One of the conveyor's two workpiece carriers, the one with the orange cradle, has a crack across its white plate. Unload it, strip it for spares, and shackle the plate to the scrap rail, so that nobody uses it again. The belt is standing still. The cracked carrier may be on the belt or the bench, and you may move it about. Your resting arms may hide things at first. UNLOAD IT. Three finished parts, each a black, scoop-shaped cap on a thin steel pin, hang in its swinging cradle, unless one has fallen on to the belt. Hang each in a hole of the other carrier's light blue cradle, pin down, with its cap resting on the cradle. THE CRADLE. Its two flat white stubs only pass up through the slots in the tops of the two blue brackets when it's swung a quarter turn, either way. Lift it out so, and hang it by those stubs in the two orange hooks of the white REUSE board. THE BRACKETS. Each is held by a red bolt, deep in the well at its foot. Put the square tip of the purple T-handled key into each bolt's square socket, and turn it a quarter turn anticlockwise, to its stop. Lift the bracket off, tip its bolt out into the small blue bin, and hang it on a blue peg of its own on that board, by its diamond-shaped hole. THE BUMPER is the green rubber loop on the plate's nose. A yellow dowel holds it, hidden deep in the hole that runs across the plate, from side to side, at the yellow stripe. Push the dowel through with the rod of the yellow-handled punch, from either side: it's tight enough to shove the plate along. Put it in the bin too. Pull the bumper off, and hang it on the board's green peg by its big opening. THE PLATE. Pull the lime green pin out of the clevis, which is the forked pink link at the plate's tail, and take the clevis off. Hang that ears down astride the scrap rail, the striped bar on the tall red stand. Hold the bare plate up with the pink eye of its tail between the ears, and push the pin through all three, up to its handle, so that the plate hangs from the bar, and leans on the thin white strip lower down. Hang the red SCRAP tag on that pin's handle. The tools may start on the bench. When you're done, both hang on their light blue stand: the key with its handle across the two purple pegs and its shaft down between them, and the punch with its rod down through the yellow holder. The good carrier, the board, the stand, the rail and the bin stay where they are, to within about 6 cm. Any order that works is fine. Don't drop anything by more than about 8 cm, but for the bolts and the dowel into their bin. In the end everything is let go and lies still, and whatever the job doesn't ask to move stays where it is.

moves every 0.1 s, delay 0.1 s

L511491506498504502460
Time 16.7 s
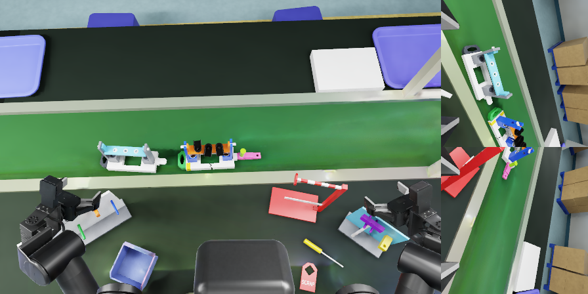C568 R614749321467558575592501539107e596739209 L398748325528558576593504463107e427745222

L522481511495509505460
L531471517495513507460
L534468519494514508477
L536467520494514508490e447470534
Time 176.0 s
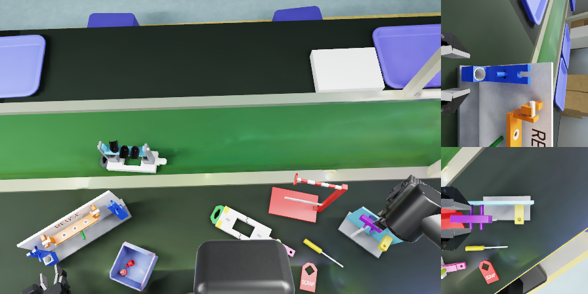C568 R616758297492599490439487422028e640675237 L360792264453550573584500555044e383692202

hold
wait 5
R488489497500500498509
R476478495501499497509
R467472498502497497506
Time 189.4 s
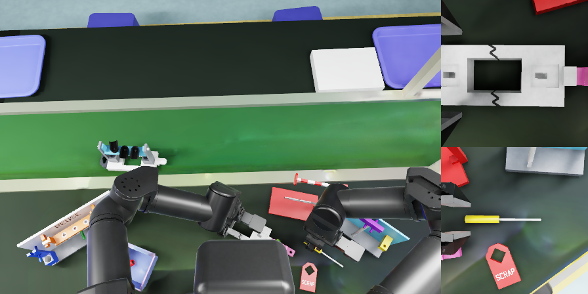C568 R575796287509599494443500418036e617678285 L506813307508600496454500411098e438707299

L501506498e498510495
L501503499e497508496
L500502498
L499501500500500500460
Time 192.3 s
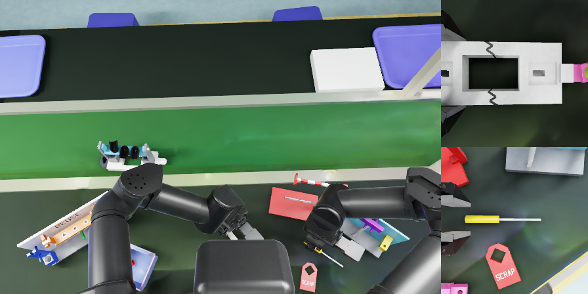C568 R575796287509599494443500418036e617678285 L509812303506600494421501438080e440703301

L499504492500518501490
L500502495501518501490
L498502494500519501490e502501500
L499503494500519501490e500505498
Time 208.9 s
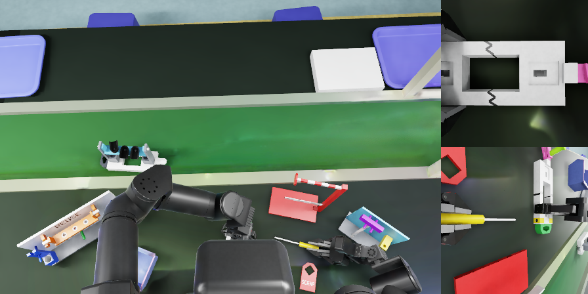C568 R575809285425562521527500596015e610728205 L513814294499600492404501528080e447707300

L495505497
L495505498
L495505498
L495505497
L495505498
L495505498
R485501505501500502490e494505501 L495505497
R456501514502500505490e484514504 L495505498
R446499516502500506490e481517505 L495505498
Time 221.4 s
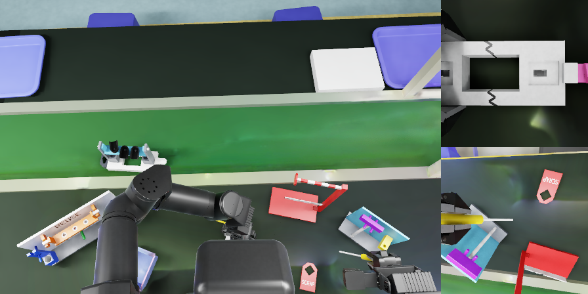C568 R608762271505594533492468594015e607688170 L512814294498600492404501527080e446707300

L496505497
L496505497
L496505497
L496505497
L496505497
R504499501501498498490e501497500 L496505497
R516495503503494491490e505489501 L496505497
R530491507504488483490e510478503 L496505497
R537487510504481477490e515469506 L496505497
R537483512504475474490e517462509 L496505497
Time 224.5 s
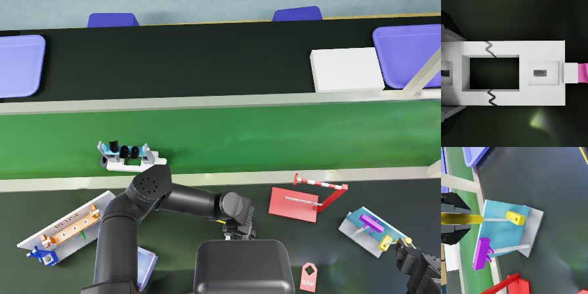C568 R628754281518581555405500531015e621656184 L512814294498600492404501527080e446707300

R501503500 L496505497
R501502501 L496505497
L496505497
L496505497
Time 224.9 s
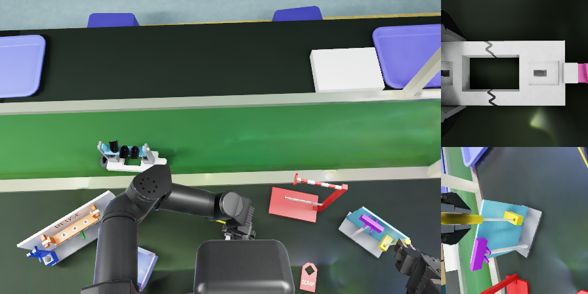C568 R628755280518581555405500531015e621657184 L512814294498600492404501527080e446707300

L496505497
L496505497
L496505497
L496505497
L496505497
L496505497
L496505497
R500502500 L496505497
R500502500 L496505497
R500502500 L496505497
R500502500 L496505497
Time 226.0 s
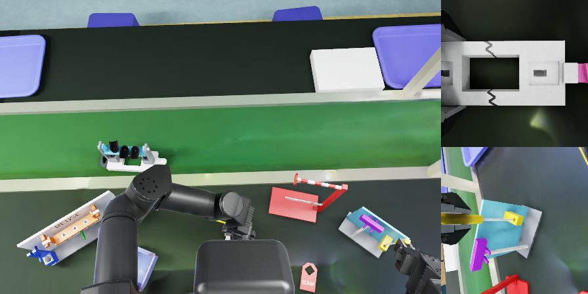C568 R628755281518581555405500531015e622657184 L512814294498600492404501527080e446707300

R500504500 L496505497
R500504500 L496505497
R500500500 L496505497
R500500500 L496505497
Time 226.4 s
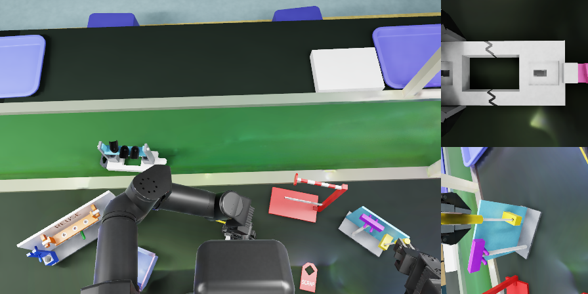C568 R629756281518581555405500531015e622658185 L512814294498600492404501527080e446707300

L496505497
L496505497
L496505497
R499512500 L496505497
R499524500 L496505497
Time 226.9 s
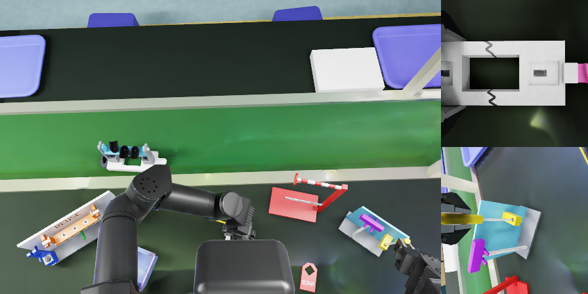C568 R629757281519581556405500531015e623659185 L512814294498600492404501527080e446707300

R498532499 L496505497
R498535498 L496505497
R498535498 L496505497
R498533498 L496505497
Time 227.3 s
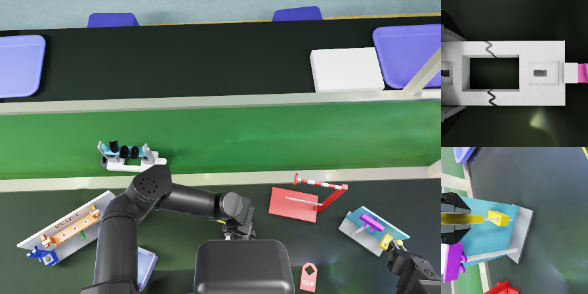C568 R629770281519581556405501531015e627664190 L512814294498600492404501527080e446707300

R498519499 L496505497
R498508499 L496505497
R499505499 L496505497
R499504499 L496505497
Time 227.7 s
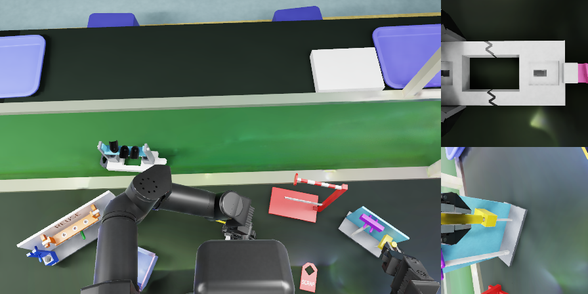C568 R628776281518581556405500531015e630668193 L512814294498600492404501527080e446707300

L496505497
R500500500500500500520 L496505497
R500500500500500500520 L496505497
R500500500500500500516 L496505497
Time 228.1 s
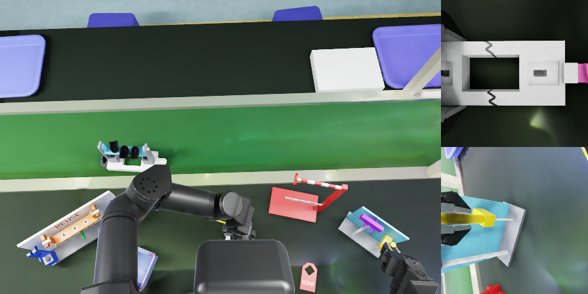C568 R628777281518581556405500531030e630669193 L512814294498600492404501527080e446707300

R500500500500500500505 L496505497
L496505497
L496505497
L496505497
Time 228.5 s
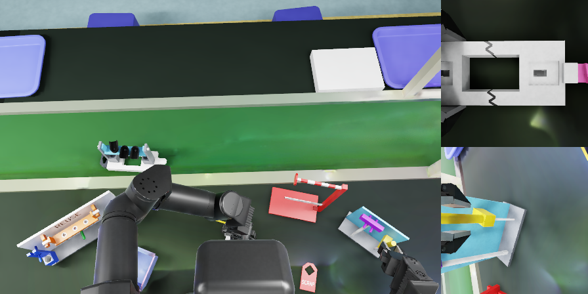C568 R628777281518581556405500531034e629668193 L512814294498600492404501527080e446707300

R498491494 L496505497
R496482488 L496505497
R496477484 L496505497
R496477483 L496505497
R498486490 L496505497
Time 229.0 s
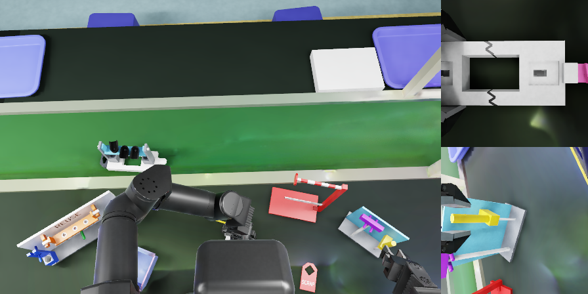C568 R626769275518581556405500531034e625663187 L512814294498600492404501527080e446707300

R500496496 L496505497
L496505497
L496505497
L496505497
L496505497
L496505497
L496505497
L496505497
L502504489500494500490
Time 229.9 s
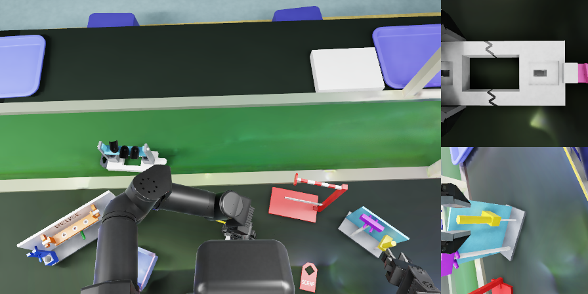C568 R626768274518581556405500531034e623661185 L512814294498600492404501527080e446708299

L509503481500488500490
L510502475498484500490
L508501475498483500490e487527483
L503501480498483500490e482527482
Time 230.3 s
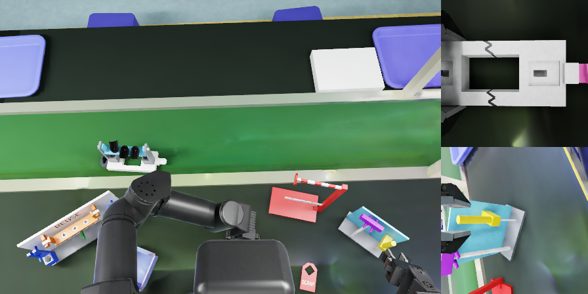C568 R626768274518581556405500531034e623661185 L516814289500600493400500509080e444712297

L501501483498482499490
L497501488499482499490
L495501490499482499490
L493501492499483500490
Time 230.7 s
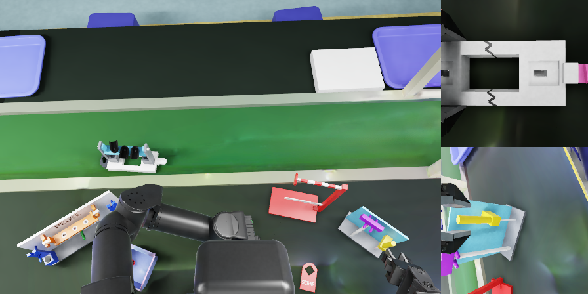C568 R626768274518581556405500531034e623661185 L516814285502600493402501482080e438720291

L494501492499483500490
L493501493499482500490e487517482
L493501493499482500490e487517481
L492502492498482499490
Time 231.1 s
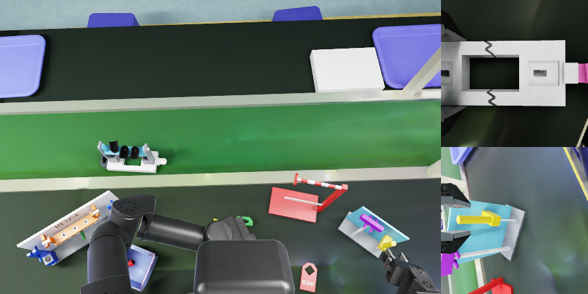C568 R626768274518581556405500531034e623661185 L513814284504600494410501457080e433724286

L493502493499483499490
L492501494499483500490
L492502494499483500490
L493502494499483500490
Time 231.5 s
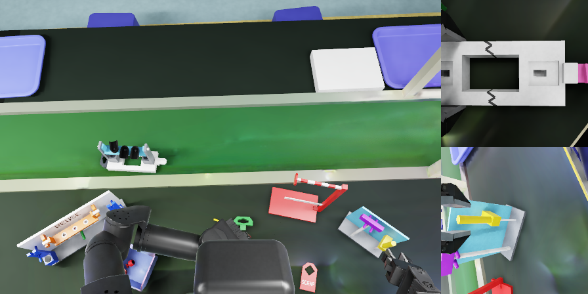C568 R626768274518581556405500531034e623661185 L510814283506600495426501433080e430729279

L493501495499484500490
L495501495499489500490
L497502495500493500490
L497502496500495500490
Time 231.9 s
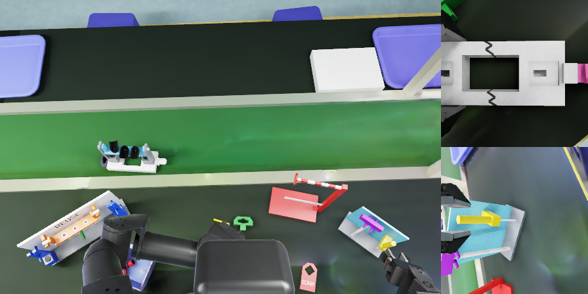C568 R626768274518581556405500531034e623661185 L508814283507600496439501421080e428732275

L497501496500495500490
L498501497499497500490
L499501498
L499501498500500500519
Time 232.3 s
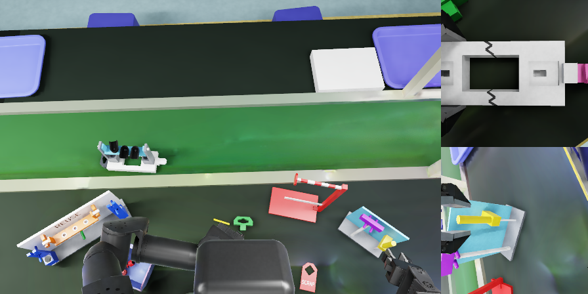C568 R626768274518581556405500531034e623661185 L507814282507600496442501418080e428733274

L499502498500500500519
L499502497500500500516
L499502497500500501506
L499502498
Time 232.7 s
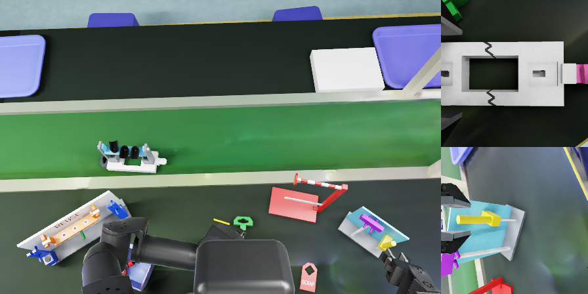C568 R626768274518581556405500531034e623661185 L507814282507600497443501418098e428733274

hold
hold
L499487500
L498473501
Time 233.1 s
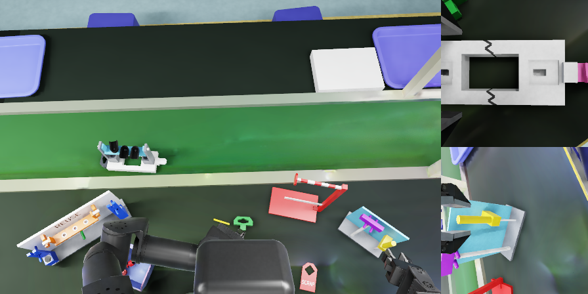C568 R626768274518581556405500531034e623661185 L507812281506600496443500418098e428732275

L499466504
L497466504e493490509
L498480503e495495504
L500494501
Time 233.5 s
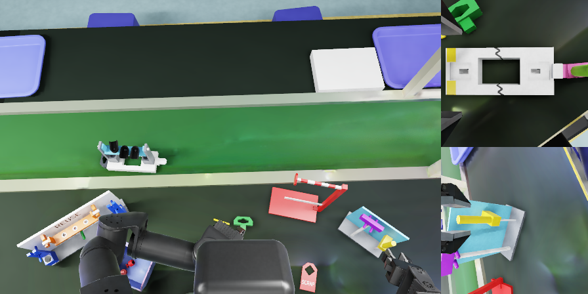C568 R626768274518581556405500531034e623661185 L506801282507600496442501418098e426729277

hold
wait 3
L499500504499499499500e496500498
L495504512496496497500e489500494
L490508522493492495500e480499490
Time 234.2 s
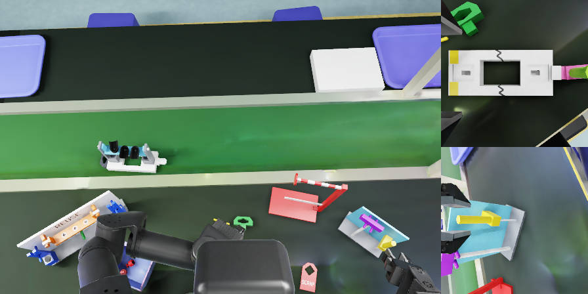C568 R626768274518581556405500531034e623661185 L506800283508599495443500418098e424729277

L483508532492489493500e474497486
L480504539492486489500e470495483
L476499544493484487500e468493482
L475493544495484486500e471492483
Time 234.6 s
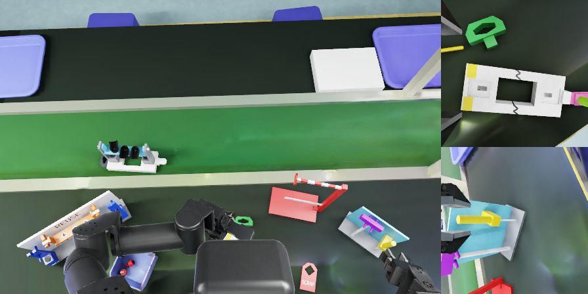C568 R626768274518581556405500531034e623661185 L501802295524596485456497410098e415728272

L477491538498487488500e476493485
L483494526500491493500e485495490
L492498510500496497500e494498496
hold
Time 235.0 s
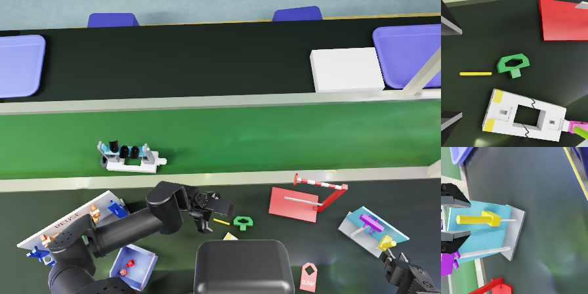C568 R626768274518581556405500531034e623661185 L493799308540591488470500405098e406725267

hold
hold
hold
L506514498499500500460
L512527496500499500460
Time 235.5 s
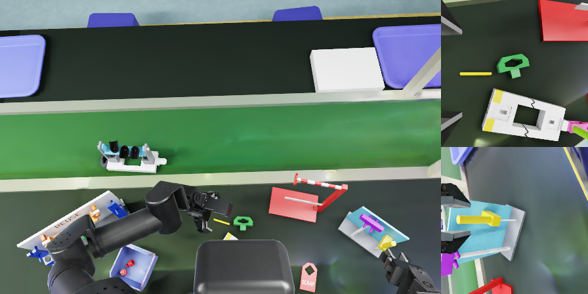C568 R626768274518581556405500531034e623661185 L493800309540591488470500404094e407725266

L515530492499500500460
L513527491499501500460
L508517496500500500469
L505508496499500500482
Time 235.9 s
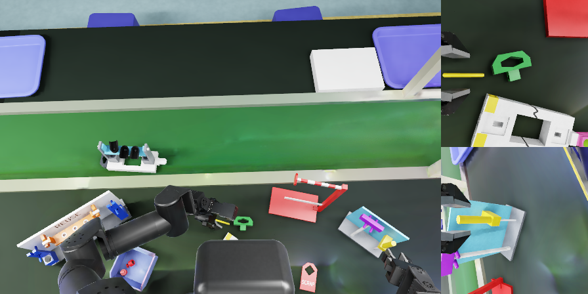C568 R626768274518581556405500531034e623661185 L498810307541591488471500404038e412729266

L502503499500501500495
L501501499
L501501499500500500473
L501500499500500500473
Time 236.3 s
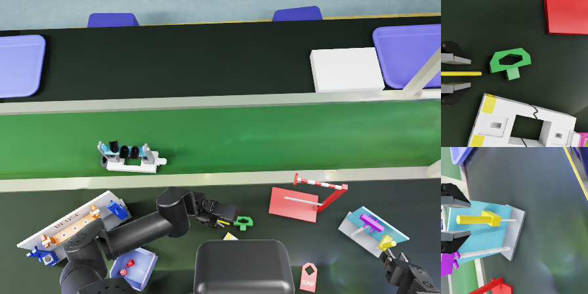C568 R626768274518581556405500531034e623661185 L498812307541591488471500404016e413730266

L501500499500500500485
hold
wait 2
L499489500
L498478501
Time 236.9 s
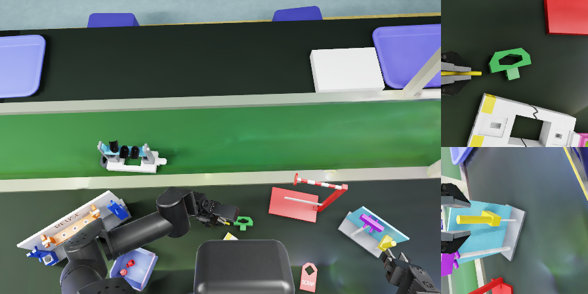C568 R626768274518581556405500531034e623661185 L499811306541591487471500404005e412730266

L497472503
L497471504
L498482503
L499494503
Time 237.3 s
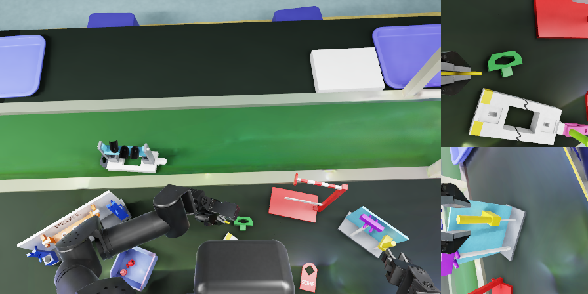C568 R626768274518581556405500531034e623661185 L498801306541591487470500404005e410728267

L498499502
L498499501
L499499501
L499499501
hold
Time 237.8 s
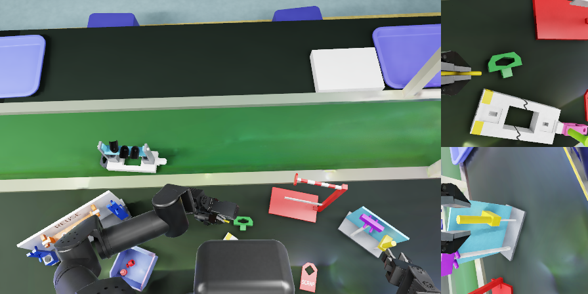C568 R626768274518581556405500531034e623661185 L498800307541591488471500404005e408726266

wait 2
L491491496500502501496
L482482491500504501496
L474474488502504502496
L471471486502505502496
L470469485502506502496
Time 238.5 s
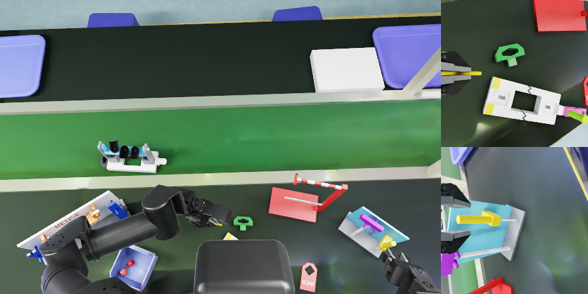C568 R626768274518581556405500531034e623661185 L490792302538591486465500406005e401721265

L469469486501505502496
L472472487501505502496
L474475489502505502496
L486486494
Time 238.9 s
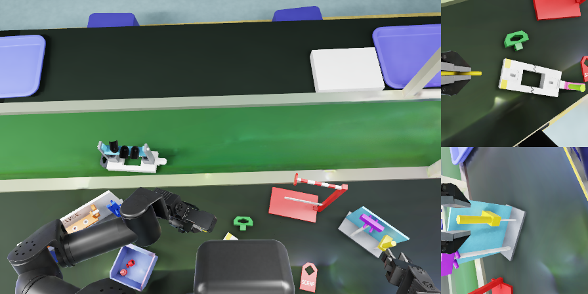C568 R626768274518581556405500531034e623661185 L479780296534593484458500409005e391712260

L495496499
hold
hold
L497502500e498498498
L487506500502503501496e493491495
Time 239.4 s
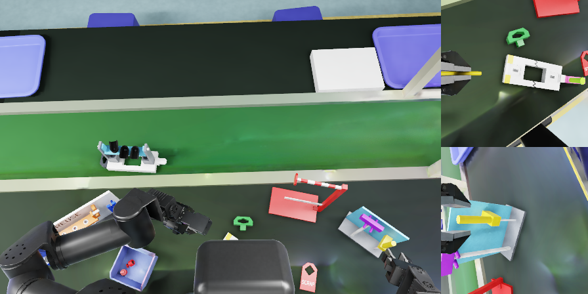C568 R626768274518581556405500531034e623661185 L476778295534593484456501410005e388708258

L472512499505506504496e487482491
L458517497506508506496e483474487
L448519491505509506496e481469482
L439519485504510507496e480465477
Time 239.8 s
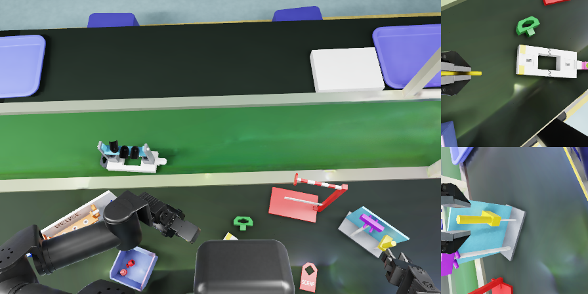C568 R626768274518581556405500531034e623661185 L465782294529595488447505415005e383701254

L435516477502510507496e482463473
L436512470500509505496e485463470
L439509464499507504496e488465467
L445505461498506503496e492469468
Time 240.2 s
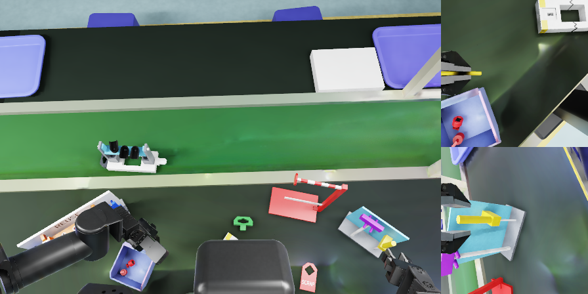C568 R626768274518581556405500531034e623661185 L441788283520597488434504425005e377686243

L456502460496504501496e495474471
L467501466496502500496e497482477
L480500481e499490486
L491500494e500497495
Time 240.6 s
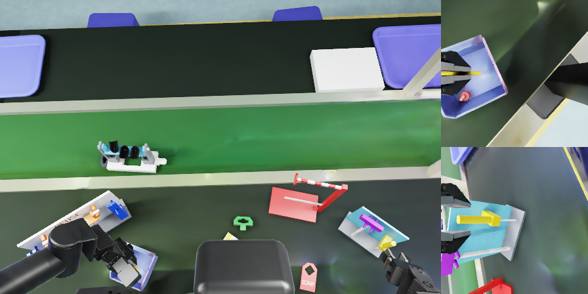C568 R626768274518581556405500531034e623661185 L426789268519597482430501429005e374677233

L498500499
hold
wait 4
L499511500
L499522500
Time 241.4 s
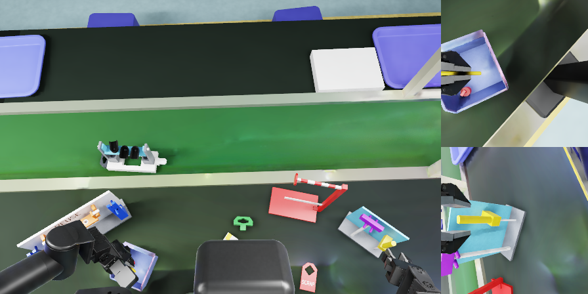C568 R626768274518581556405500531034e623661185 L424789268519597483430501429005e374676232

L501528498
L502528497
L501519498
L501509498
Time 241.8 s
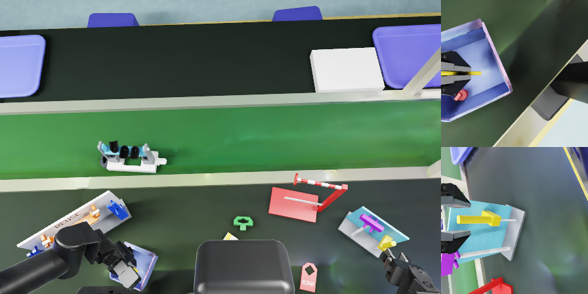C568 R626768274518581556405500531034e623661185 L424799268519597483430501429005e375681236

L501504499
L501502499
L500501499499501500518
L500501500499501500518
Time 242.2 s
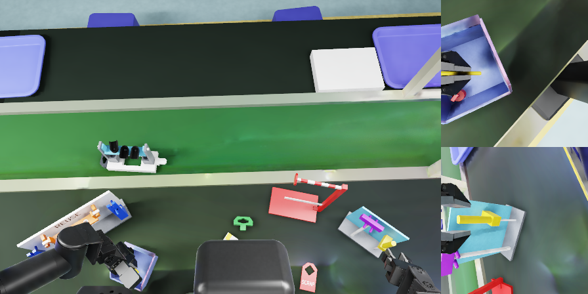C568 R626768274518581556405500531034e623661185 L424801268518597482430500429007e375683237

L501500501500500500514
hold
hold
hold
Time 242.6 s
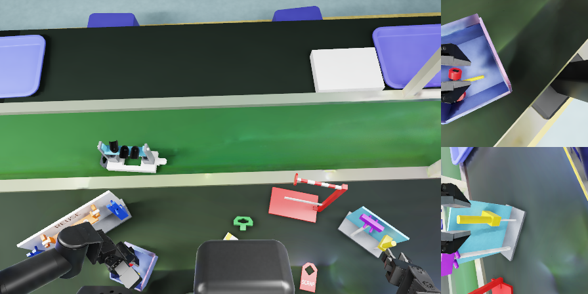C568 R626768274518581556405500531034e623661185 L424801268518597482429500429022e375683238

hold
L500488500
L500477500
L500471502
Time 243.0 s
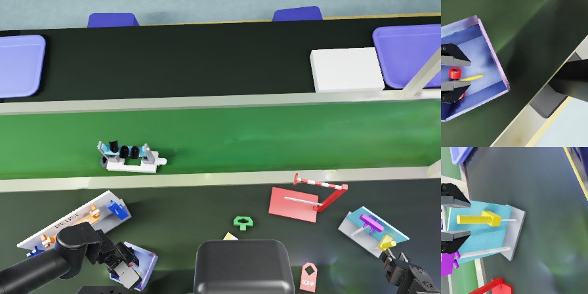C568 R626768274518581556405500531034e623661185 L424798267518596481429499429022e375681236

L499470502
L499482502
L499494502
hold
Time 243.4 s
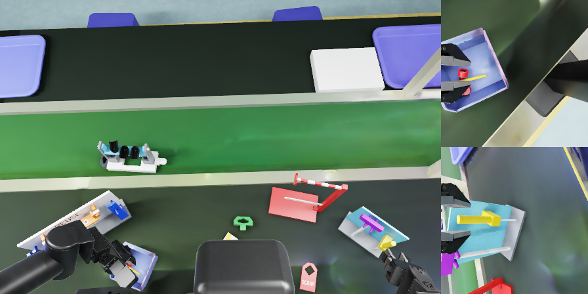C568 R626768274518581556405500531034e623661185 L424789267518597482429500429022e374677232

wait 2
L505501502500503501500e500504505
L517505506501511503500e501515517
L536508513502520504500e505530532
L554507518504526505500e511541544
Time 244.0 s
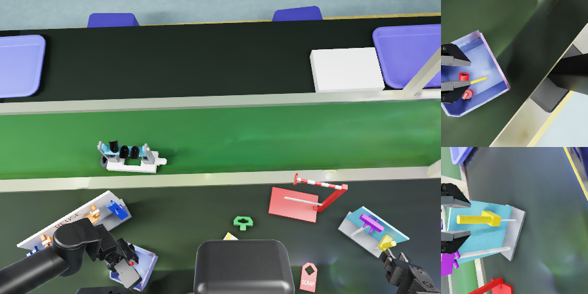C568 R626768274518581556405500531034e623661185 L427790269512597481422497437022e375680237

L566503524508528504500e518546549
L572496526511526503500e525546549
L570490525512522502500e528541544
L561487518510516500500e527533534
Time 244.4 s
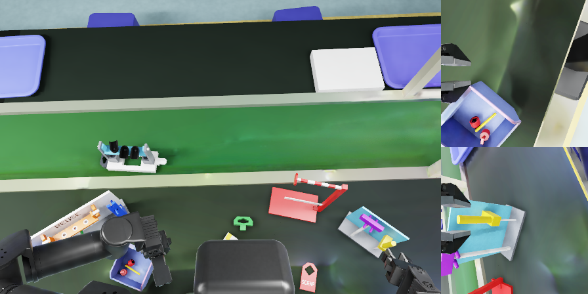C568 R626768274518581556405500531034e623661185 L455790281496600493404494473022e383698255

L540489511507509499500e518520520
L518495503503503499500e508508508
L504500500
hold
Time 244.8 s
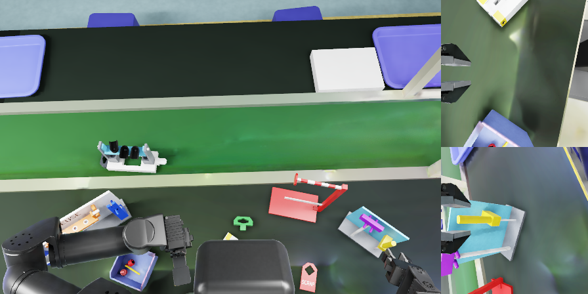C568 R626768274518581556405500531034e623661185 L465787284496600500402496480022e388705263

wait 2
L503503502501501500500e503502503
L512508508502503500500e510509509
L525515515504504500500e521518518
L537521521507506500500e531525524
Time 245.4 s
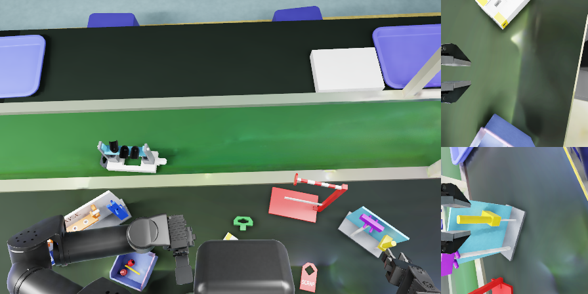C568 R626768274518581556405500531034e623661185 L469790288496600504402497483022e394709267

L548524522509508500500e541529527
L557523522510509500500e549530528
L564520520511509499500e555528526
L567515518511509499500e557524522
